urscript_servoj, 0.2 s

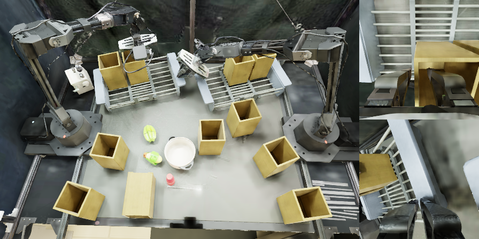R joints -31 25 4 25 25 51, 252 54 95, 14 62 -77, -14 -76 -64, 2. L joints 49 10 6 0 74 125, 311 214 129, -3 0 -100, -29 96 1, 27. Camera -380 9 831, 49 4 -87, 4 -100 -3
servoj([-0.5342, 0.4327, 0.0658, 0.4294, 0.4402, 0.8970]) # right
rq_move(246) # right
servoj([0.8522, 0.1815, 0.1133, 0.0049, 1.2938, 2.1774]) # left
rq_move(131) # left

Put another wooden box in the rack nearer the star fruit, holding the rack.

servoj([-0.5368, 0.4511, 0.0874, 0.4147, 0.4588, 0.9054]) # right
rq_move(243) # right
servoj([0.8391, 0.1228, 0.0334, 0.0066, 1.4215, 2.1437]) # left
rq_move(67) # left
